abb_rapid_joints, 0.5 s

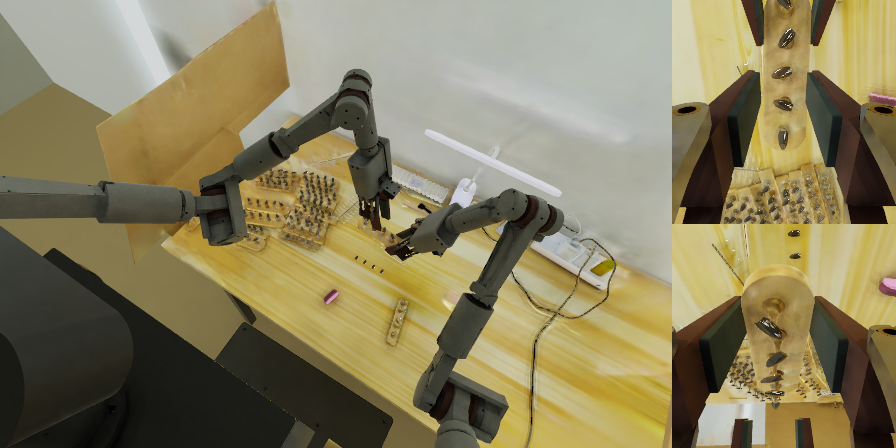R joints 137 -100 -89 -85 24 125 117, 484 -85 138, 4 46 -88, -99 10 0, 37. L joints -136 -111 134 -86 -34 117 29, 493 -34 190, -2 -26 -97, -99 10 -1, 28. Camera 78 -165 853, 45 27 -85, 51 -86 0
T_ROB_R: MoveAbsJ [137.4,-99.9,-88.6,-85.4,24.2,124.9,117.3], vmax, fine, tool0;
T_ROB_R: g_MoveTo 36.7;
T_ROB_L: MoveAbsJ [-135.7,-110.5,134.4,-86.3,-34.3,116.8,29.1], vmax, fine, tool0;
T_ROB_L: g_MoveTo 27.6;

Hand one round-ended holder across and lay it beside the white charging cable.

T_ROB_R: g_MoveTo 0.0;
T_ROB_L: MoveAbsJ [-136.9,-109.0,136.0,-86.4,-37.1,115.4,27.3], vmax, fine, tool0;
T_ROB_L: g_MoveTo 28.4;
